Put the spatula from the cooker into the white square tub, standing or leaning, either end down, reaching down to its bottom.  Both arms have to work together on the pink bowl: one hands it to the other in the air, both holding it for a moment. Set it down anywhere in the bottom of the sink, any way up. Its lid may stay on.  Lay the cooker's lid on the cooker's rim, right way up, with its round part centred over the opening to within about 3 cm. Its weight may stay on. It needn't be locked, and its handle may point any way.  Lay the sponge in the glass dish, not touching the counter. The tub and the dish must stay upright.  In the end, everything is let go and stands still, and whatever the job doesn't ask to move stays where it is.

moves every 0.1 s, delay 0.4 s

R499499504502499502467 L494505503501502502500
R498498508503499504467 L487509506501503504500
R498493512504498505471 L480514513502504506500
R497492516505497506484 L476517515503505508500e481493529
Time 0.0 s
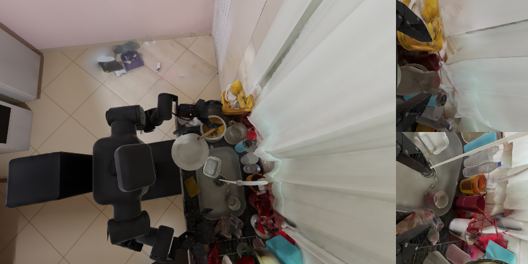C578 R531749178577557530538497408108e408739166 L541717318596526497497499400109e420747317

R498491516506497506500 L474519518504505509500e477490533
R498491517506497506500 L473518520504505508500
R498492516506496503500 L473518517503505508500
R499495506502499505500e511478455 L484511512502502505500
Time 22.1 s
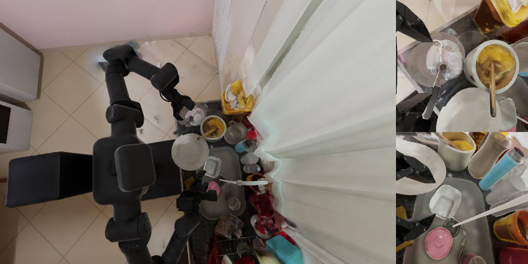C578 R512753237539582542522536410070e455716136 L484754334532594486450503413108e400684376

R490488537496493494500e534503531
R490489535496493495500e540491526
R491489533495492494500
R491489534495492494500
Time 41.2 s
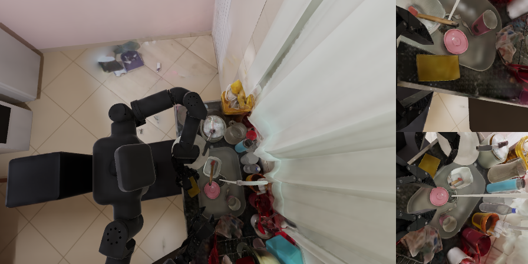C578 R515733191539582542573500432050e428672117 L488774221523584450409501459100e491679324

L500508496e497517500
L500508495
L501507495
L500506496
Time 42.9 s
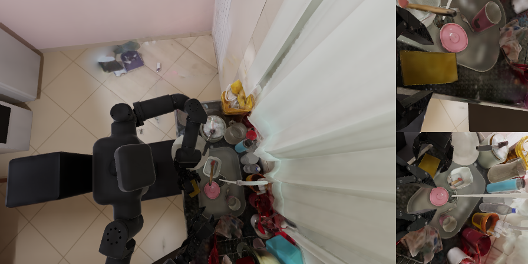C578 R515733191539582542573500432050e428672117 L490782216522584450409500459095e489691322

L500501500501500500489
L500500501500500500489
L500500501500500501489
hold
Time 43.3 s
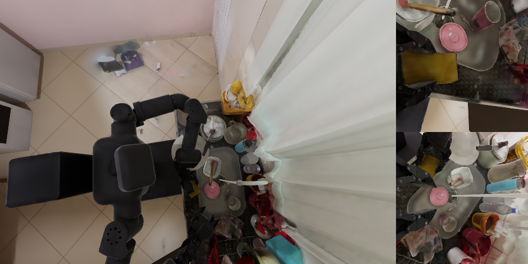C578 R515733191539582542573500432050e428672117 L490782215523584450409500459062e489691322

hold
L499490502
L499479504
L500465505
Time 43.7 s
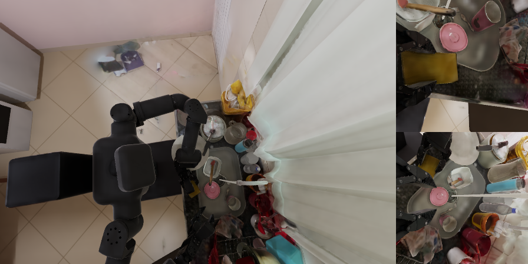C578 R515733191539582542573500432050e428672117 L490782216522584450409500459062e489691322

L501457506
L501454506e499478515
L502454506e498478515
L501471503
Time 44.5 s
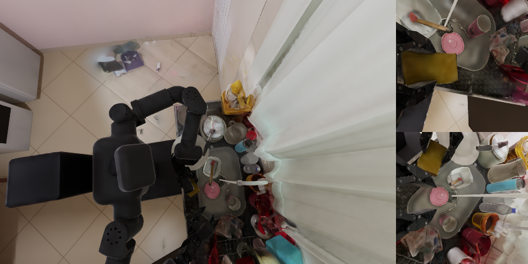C578 R515733191539582542573500432050e428672117 L490760220522584451409500459062e489680328

L499496507500498500490
L498494516500496500490
L497491525499494500490
L496489531499492500490
L495488533500491500490
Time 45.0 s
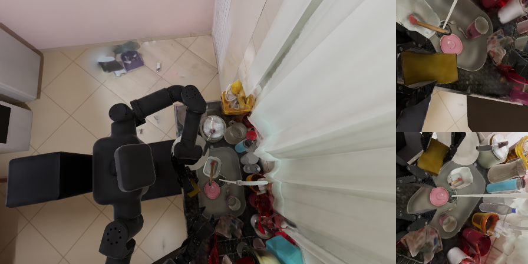C578 R515733191539582542573500432050e428672117 L489760221522584451409500458062e488678331

L494488533500492500490
L495490533500492500490
L495491534500492500490
L494493535500492500490
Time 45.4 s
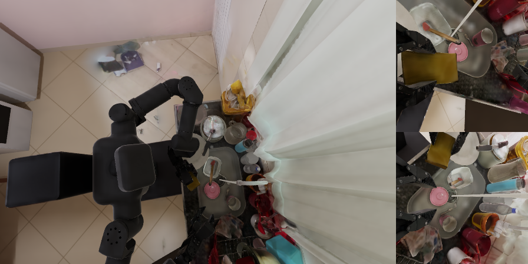C578 R515733191539582542573500432050e428672117 L488756233528584454414500449062e483677341

L495494535500491500490
L496496535500491501490
L495497535499491501490
L495499536500491500490
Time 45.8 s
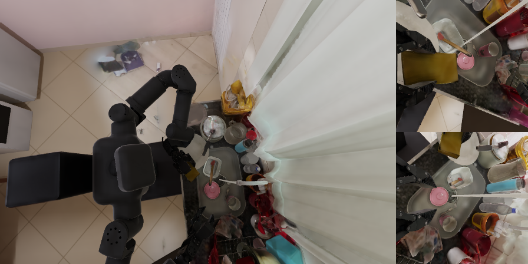C578 R515733191539582542573500432050e428672117 L487752247533584457421501439062e474676354

L495500536500491500490
L496501536500490500490
L496502536500490500490
L496503535500491501490
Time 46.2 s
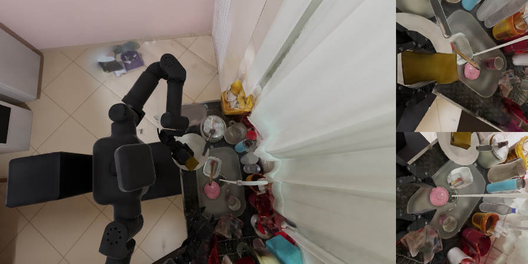C578 R515733191539582542573500432050e428672117 L485750261539584462429500429062e459676366

L496503535500491501490
L497502536500490500490
L496502536500490500490
L496502536500490500490
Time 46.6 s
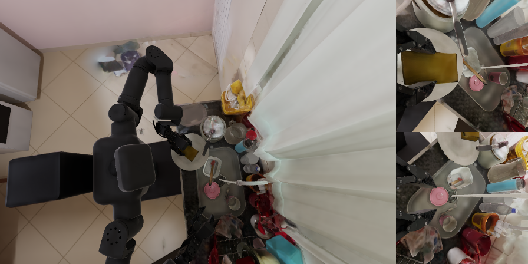C578 R515733191539582542573500432050e428672117 L484751276543584467439500421062e440676375

L497502535500491500490
L497501535500491500490
L498501536500490499490
L499501537500490499490e447509486
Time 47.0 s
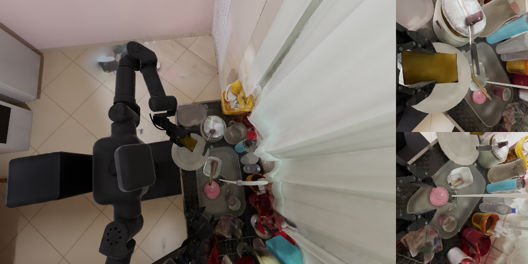C578 R515733191539582542573500432050e428672117 L483752291547584473451500413062e418676378

L498502537500490500490e452511484
L502504536500490499490
L502507536500490499490
L502511535500491500490
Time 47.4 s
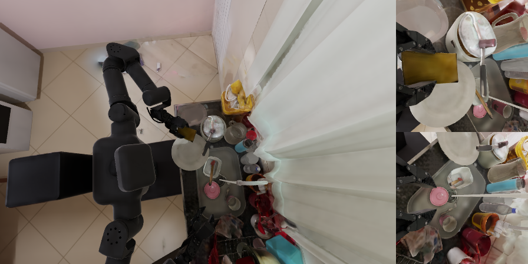C578 R515733191539582542573500432050e428672117 L481753305550584480462500408062e397677375

L503515534500491501490
L505519531500492501490
L506521529499493501490
L507524527499494501490
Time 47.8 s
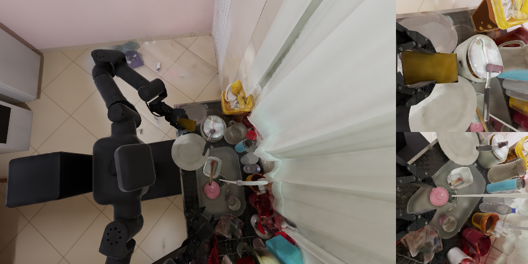C578 R515733191539582542573500432050e428672117 L482755319553584486474500403062e384680370

L508525526500494500490e503508501
L508526523500494501490e506508502
L508522519499495501490
L507516515500497500490
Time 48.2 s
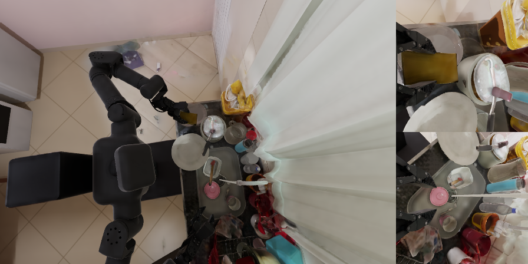C578 R515733191539582542573500432050e428672117 L485762331554584492484500401062e381681369

L504515509
L502515505500498500490
L501515504
L501512503
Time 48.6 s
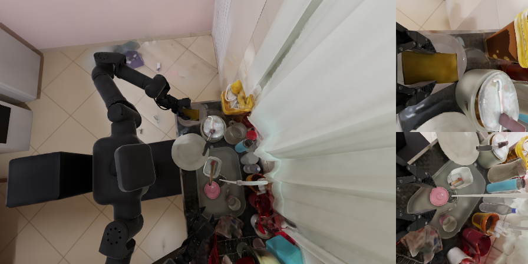C578 R515733191539582542573500432050e428672117 L488771339554584495491500400062e383683369

L500510502
L500509501
L499509500
L500508499
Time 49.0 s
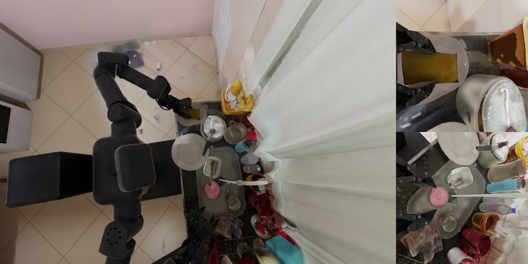C578 R515733191539582542573500432050e428672117 L489776341554584496493500400062e385684370

L500508499
L500506500
L499503501
hold
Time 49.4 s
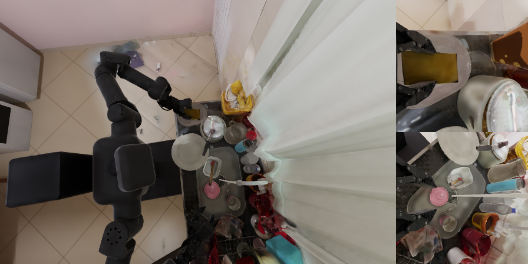C578 R515733191539582542573500432050e428672117 L489779341554584496493500400062e387684371

hold
hold
L500501501500500500534
L500501501500500500534
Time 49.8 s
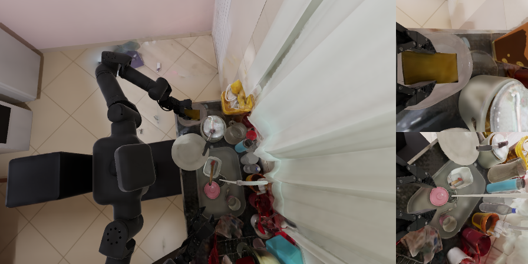C578 R515733191539582542573500432050e428672117 L489780341554584496493500400062e388684371

L500500500500500500527
L500500499500500500511
hold
hold
hold
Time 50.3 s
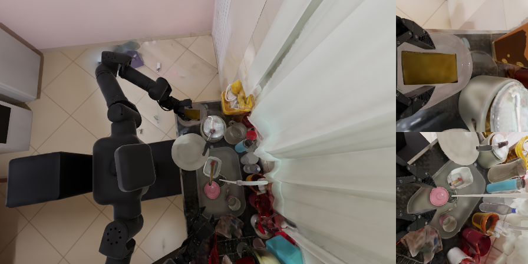C578 R515733191539582542573500432050e428672117 L489780341554584496492500400093e388684371

hold
L498491500
L496481500
L494469502
L493463502
L493460503
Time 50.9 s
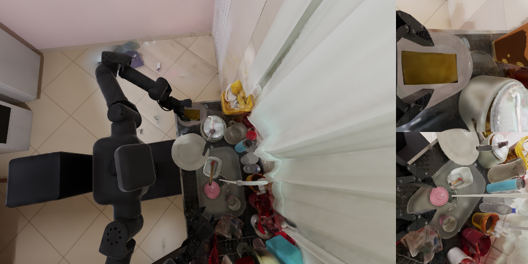C578 R515733191539582542573500432050e428672117 L488780341554584496492500400095e386684370

L493459503
L493459503
L493459503e486503490
L497475504e492505494
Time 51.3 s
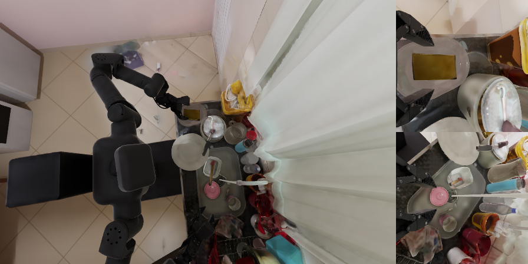C578 R515733191539582542573500432050e428672117 L485767341554584495492499400095e379683367

L503489505
L501498502
hold
hold
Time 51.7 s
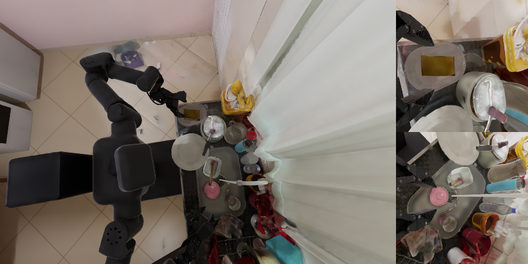C578 R515733191539582542573500432050e428672117 L482753341554584496492500400095e373682363

hold
hold
hold
hold
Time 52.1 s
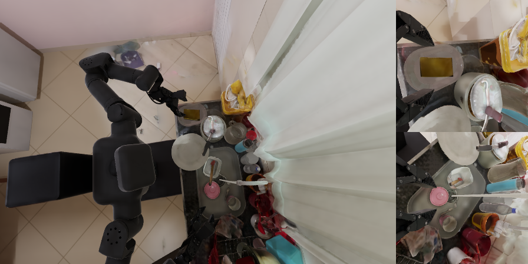C578 R515733191539582542573500432050e428672117 L482753342554584496492500400095e373683363

hold
hold
hold
hold
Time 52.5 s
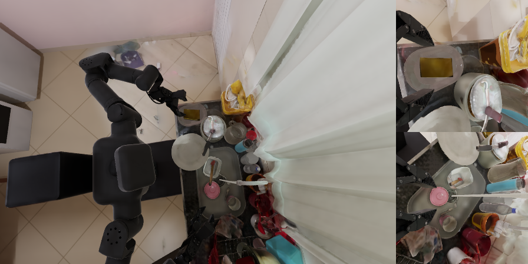C578 R515733191539582542573500432050e428672117 L482753342554584496492500400095e373683363

hold
hold
hold
hold
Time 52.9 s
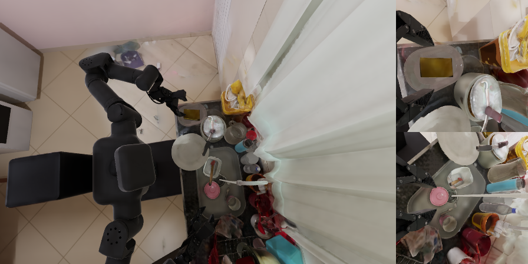C578 R515733191539582542573500432050e428672117 L482753342554584496492500400095e373683363

done
